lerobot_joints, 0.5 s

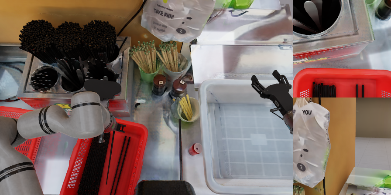R joints 1 108 -42 -122 -110 -76 150, 424 -338 338, 93 22 -29, 23 -97 1, 66. L joints -65 -72 113 112 94 104 -251, 289 147 223, 11 -2 -99, -22 -98 0, 5. Camera 122 37 975, 35 0 -94, 0 -100 0
{"right_j1.pos": 0.6, "right_j2.pos": 108.3, "right_j3.pos": -42.0, "right_j4.pos": -122.1, "right_j5.pos": -110.2, "right_j6.pos": -75.7, "right_j7.pos": 150.2, "right_grip.pos": 100, "left_j1.pos": -65.3, "left_j2.pos": -72.3, "left_j3.pos": 112.8, "left_j4.pos": 111.5, "left_j5.pos": 94.1, "left_j6.pos": 104.1, "left_j7.pos": -251.5, "left_grip.pos": 8}

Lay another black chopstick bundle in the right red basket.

{"right_j1.pos": 0.6, "right_j2.pos": 108.3, "right_j3.pos": -42.0, "right_j4.pos": -122.1, "right_j5.pos": -110.2, "right_j6.pos": -75.7, "right_j7.pos": 150.2, "right_grip.pos": 100, "left_j1.pos": -54.7, "left_j2.pos": -77.9, "left_j3.pos": 122.5, "left_j4.pos": 122.1, "left_j5.pos": 106.3, "left_j6.pos": 98.5, "left_j7.pos": -256.9, "left_grip.pos": 0}
